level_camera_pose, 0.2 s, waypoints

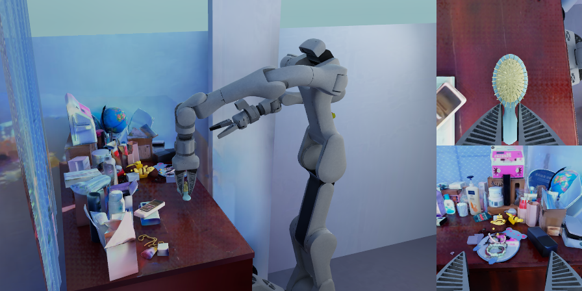R -14 686 2070, -88 37 -30, -32 1 95, 118. L -130 775 1586, -2 100 9, 97 0 24, 22. Camera 853, 0 34 94, 100 0 0
R497672768412537470468501595118 L467694646498600509597500524022

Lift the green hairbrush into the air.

L467690649497599510597500524013
